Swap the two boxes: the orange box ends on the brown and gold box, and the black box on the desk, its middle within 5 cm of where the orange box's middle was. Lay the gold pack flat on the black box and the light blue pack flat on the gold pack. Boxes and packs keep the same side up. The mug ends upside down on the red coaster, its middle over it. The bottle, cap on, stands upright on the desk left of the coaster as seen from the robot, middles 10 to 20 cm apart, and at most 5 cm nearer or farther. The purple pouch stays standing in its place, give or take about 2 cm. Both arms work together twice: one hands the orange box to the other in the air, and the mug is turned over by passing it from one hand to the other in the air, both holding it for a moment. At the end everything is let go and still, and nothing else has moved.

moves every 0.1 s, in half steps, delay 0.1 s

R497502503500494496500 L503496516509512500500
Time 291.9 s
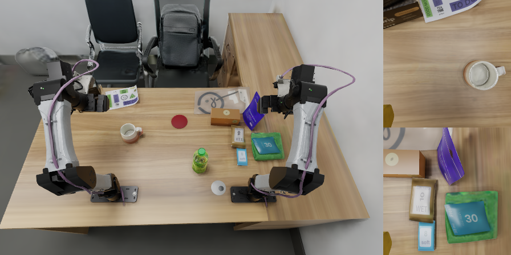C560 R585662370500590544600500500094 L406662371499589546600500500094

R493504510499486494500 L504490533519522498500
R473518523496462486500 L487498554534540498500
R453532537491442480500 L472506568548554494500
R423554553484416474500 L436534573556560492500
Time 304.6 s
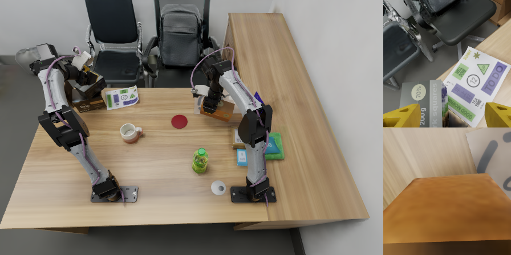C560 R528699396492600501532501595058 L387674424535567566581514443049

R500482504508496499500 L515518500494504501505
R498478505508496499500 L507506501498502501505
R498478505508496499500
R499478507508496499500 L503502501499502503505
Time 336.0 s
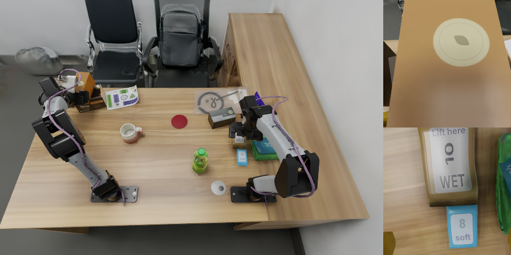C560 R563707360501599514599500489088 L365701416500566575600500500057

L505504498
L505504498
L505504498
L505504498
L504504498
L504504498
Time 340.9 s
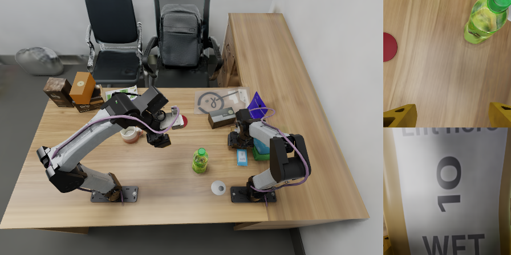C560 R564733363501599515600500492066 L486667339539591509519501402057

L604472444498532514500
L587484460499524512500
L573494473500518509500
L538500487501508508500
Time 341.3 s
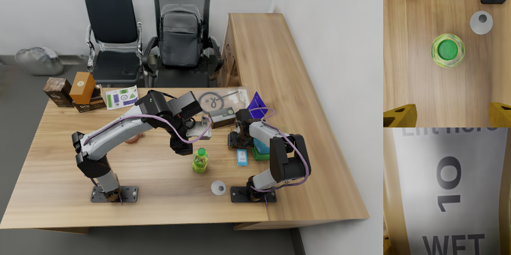C560 R564733363501599515600500492066 L505665331535594499501498400057

L517500494502504505500
L498496496
L494490501
L496486502
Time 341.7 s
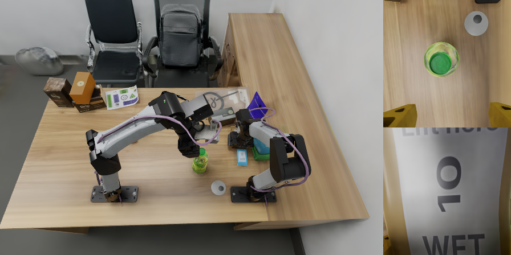C560 R564733363501599515600500492066 L507667330531595497499497400057

L496486502
L497486503
L499486503505498498500
L499488503
L497492503
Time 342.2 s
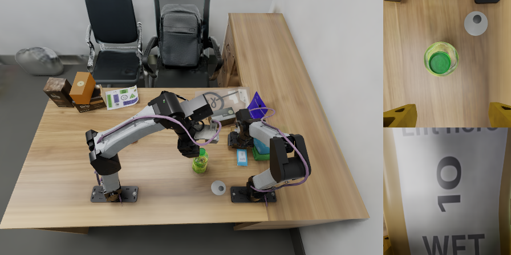C560 R564733363501599515600500492066 L507666330532595497499498400057

L497494503
L497496503
L499494503
L498496501
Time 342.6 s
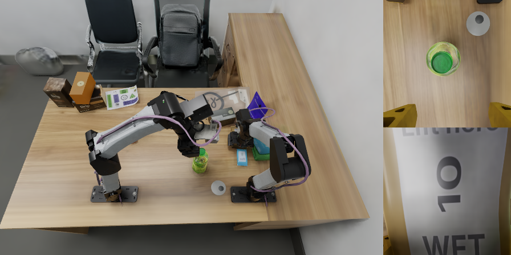C560 R564733363501599515600500492066 L507666330532595499500499400057

L498496501
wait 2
R498496496497498499500 L506498504502502495500
R497492493 L515500509503502492500
R494480483493498499500 L524518520504502489500
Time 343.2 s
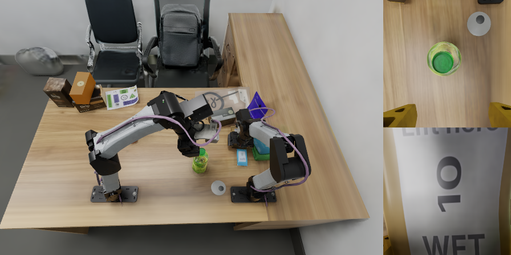C560 R564733363501599515600500492066 L507666331532595499500499400057

R489468472490496498500 L528538529504500489500
R488440468490498498500 L531562525503500492500
R486414469492500497500 L536572521501502493500
R485390481499510498500 L537572514501502493500
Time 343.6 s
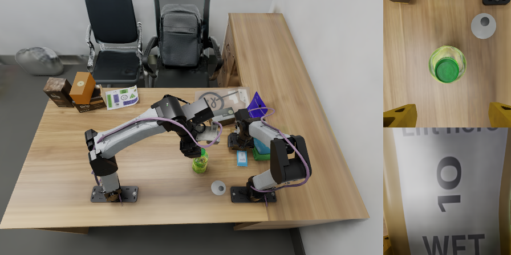C560 R563730360502600510600499494066 L509673332532595500501499400057

R483378486502522499500 L535564510503502492500
R470382492504542498500 L534554507503502492500
R459388497503560497500 L531546506503502492500
R436408509503576497500 L524538504502502495500
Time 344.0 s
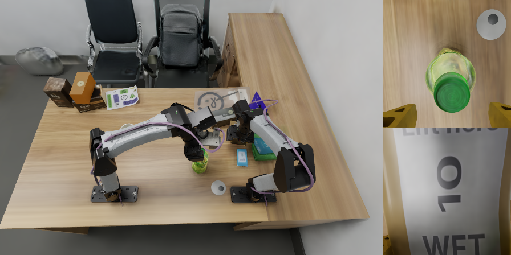C560 R557710361502599513599501483066 L512685333531595499501499400057

R421428519503586497500 L515536500
R420454527498594495500 L510526498
R428468535497598493500 L508518499
R454470554499602492500 L506506499
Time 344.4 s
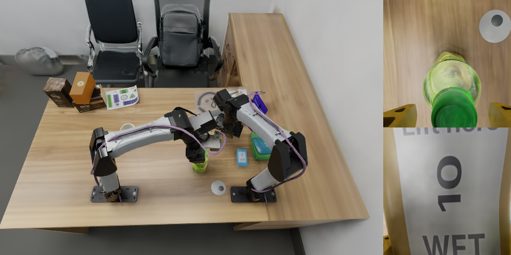C560 R540702368506599511586500450066 L513690333531595499500499400057

R473470567498604490500 L507504501
R490478590501600493500 L504504500500502500495
R500486606504594494500 L502504499500502500495
R510512603506578495500 L502504499500502500490
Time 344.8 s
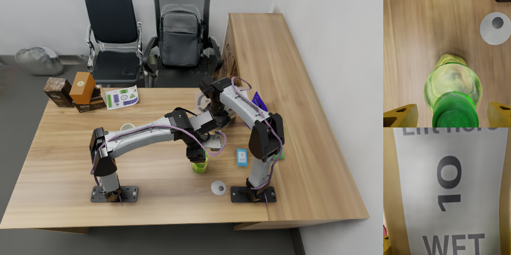C560 R532701384510599507555500416066 L514690333532595499500499400053

R512532594506562495500 L502504499500502500490
R513546553504540494500 L502504499500502500490
R512548527501526493500 L499504498500502500490
R511540506501514493500 L499502498500500500490
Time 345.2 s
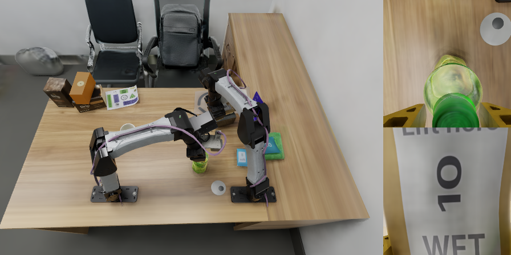C560 R533709396512599505534501406066 L514690333532595499500499400038

R514536496500510491500 L499502498498500501490
R515532495499508492500 L500498500500500500490
R514524496499506492500 L500498500500500500490
R513514501501506493500 L500498500500500500490
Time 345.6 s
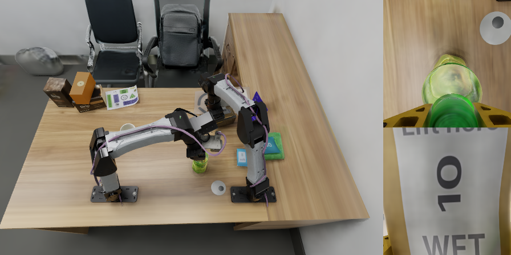C560 R533714395513599503531499405066 L514691333532595499500499400029

R513512501499506494500 L500498500500500500495
R514508498499506492500 L500498500500500500495
R514506498499506492500 L500498500500500500495
R514506498499506492500 L500498500500500500505
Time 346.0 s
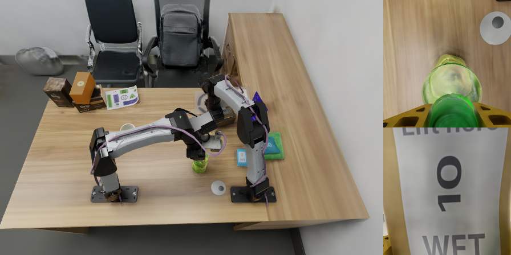C560 R533715395513599504531500405066 L514691333532595499500499400029

R514506498499506492500
R514506496499504492500
R514506496498504495500
R511506495498502495500
R508504494
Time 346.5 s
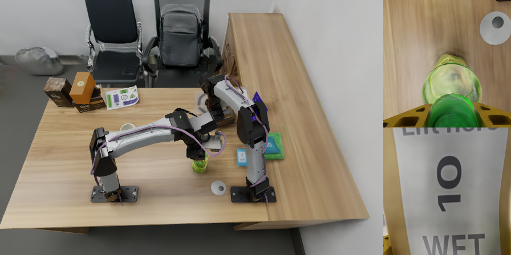C560 R534715395514599505530500405066 L514691333532595499500499400029

R506504495
R506504495
R505504496
R505504496
R505504496
R505502496
R505502496
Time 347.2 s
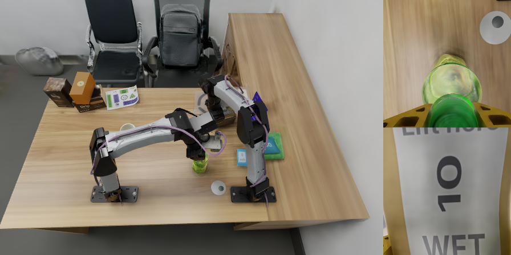C560 R534715395515599504529500404066 L514691333532595499500499400029

R505502496
R503502497 L503498501
R502502495 L503498501
R502502495 L505498502
R502502495 L505498502
R503502497 L505498502
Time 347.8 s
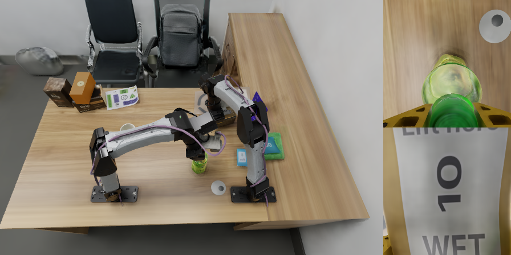C560 R535715395516599504529500404066 L513690333531595499500499400029

R501502497 L505498502
R500502496 L505500502
R500502496 L505500502
R501500497 L505500502
R493492508503500503529 L503500501
R485484516510500507529 L500500500498500501500
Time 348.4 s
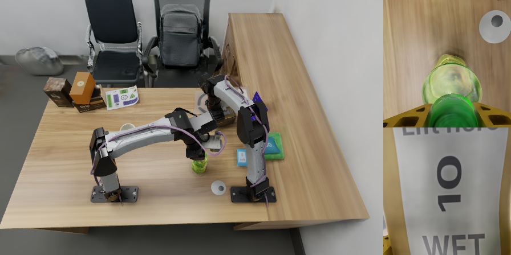C560 R535716395516599503529498404076 L514690333531595499500499400029

R478478523514500511518 L495490498
R468464532522498514500 L490478498495498504500
R469462529519498513500 L481460515497492503500
R473460523517498512500 L471450533498484501500
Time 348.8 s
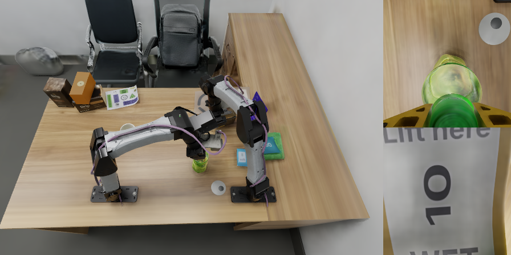C560 R536717394518598501529496404094 L514686333532595499500499400029

R474444514514500511500 L447458557498472501500
R475428507511500510500 L424470580498462501500
R468404512517490512500 L397484593496454502500
R462388517522482514500 L381484596498450501500
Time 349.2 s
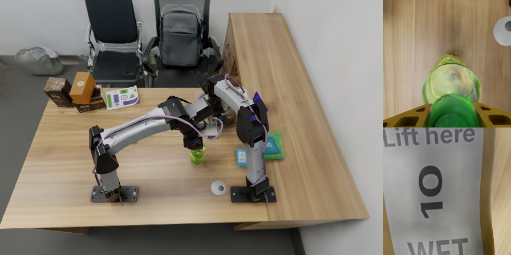C560 R536712393518598500528495404094 L507682346533594505516499401029

R474384501524460515500 L370488592498448501500
R484382483527440516500 L374492590499448503500
R511390438526420514495 L376500589499450503500
R531400409525408513495 L378502589497450503500
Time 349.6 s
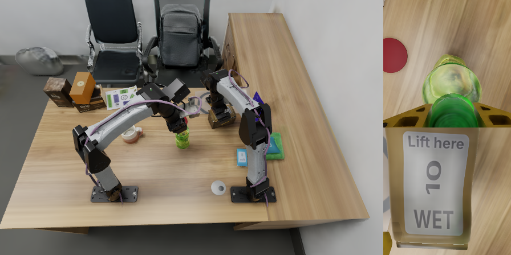C560 R538704390517599503543496410093 L491680361531594513539500408029

R543422397524400513490 L378504589496448502500
R543440401525396513490 L380500590498448501500
R542468404522394514490 L381500587496448502500
R546486402519392513490 L385500590496448502500
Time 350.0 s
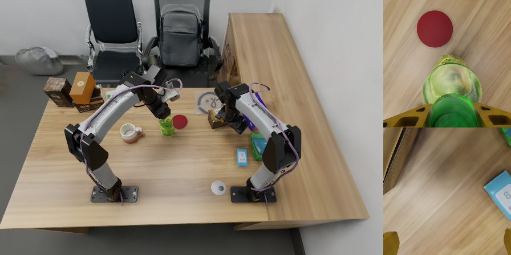C560 R552698364513599508581494441079 L469680380525594522566500425029

R543504410519400513490 L394500596500450500500
R540516418520408515490 L402504599502452499500
R527526444520432515493 L423516581504462498500
R516530468520450515500 L442524570505470498500
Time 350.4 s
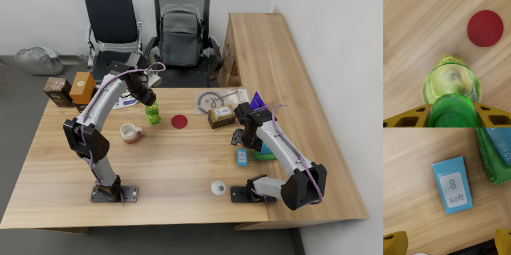C560 R566704342509599507597493476066 L453680396519594528583500444029

R497520499519466513500 L465538540504482498500
R486510517519478513500 L481552517499488498500
R475492533522484514500 L491556500496494500500
R472482539524490515500 L491548491494496501500
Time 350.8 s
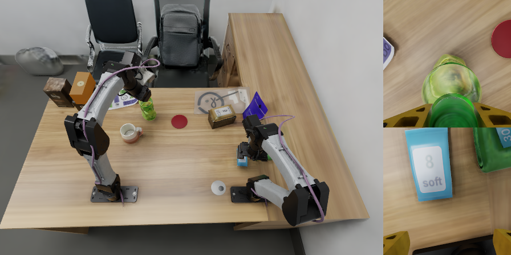C560 R569711336509600503599492487065 L449687399517594528586500449029

R471478542527492516500 L496524491
R471476542527494516500 L498512490500498500500
R473476541525494517500 L500504489
R472476539525494517500 L500498489
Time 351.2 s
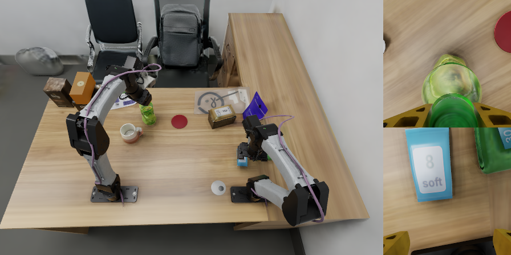C560 R569710336508600505599493488065 L449691399516595527586500449029

R475478538524494513500 L500498489
R481480531518496511500 L499498487
R487484524514498507500 L497498488
R492490517508500503500 L497498488
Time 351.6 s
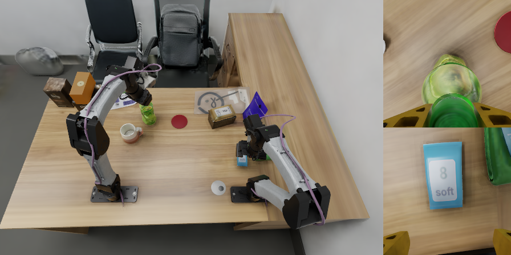C560 R566708340502599513599499489065 L449691399516595527586500449029

R497496508 L498498490
L499498492
L499498494
hold
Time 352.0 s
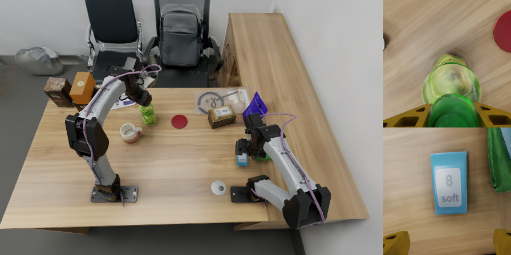C560 R566708341501599515599500489065 L449691398516595527587500450029

hold
hold
hold
R498504505503500501500 L497506497496502502529
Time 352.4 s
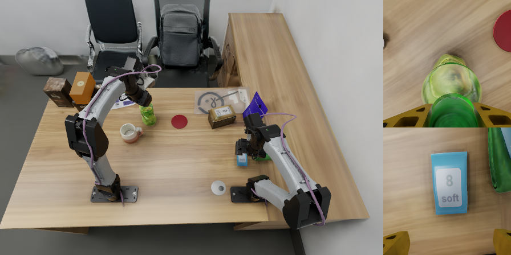C560 R566708341501599515599500489065 L449690398516595527587500450029

R496506515505498502500 L495512494495500502529
R494528525508498503500 L496516491492500501519
R494550531510496502500 L495522489488500503500
R498578525505496502500 L493524485486500504500
